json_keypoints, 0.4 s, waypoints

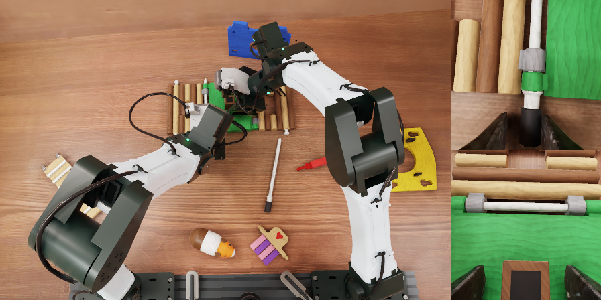R 442 20 33, -1 66 -75, 100 4 2, 59. L 346 87 14, 49 3 -87, 4 -100 -1, 28. Camera 50 10 786, 33 3 -94, -1 -100 -4
{"right": {"points": [442.9, -58.5, 123.8, 402.1, 18.9, 32.6, 481.4, 21.9, 34.2]}, "left": {"points": [286.2, 83.8, 118.5, 346.5, 63.4, 14.0, 344.7, 111.4, 14.6]}}

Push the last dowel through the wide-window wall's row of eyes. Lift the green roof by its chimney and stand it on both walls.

{"right": {"points": [444.6, -63.8, 155.0, 405.9, 16.3, 65.2, 485.6, 18.1, 67.8]}, "left": {"points": [292.2, 84.9, 158.0, 349.4, 59.2, 52.9, 351.4, 107.6, 53.3]}}
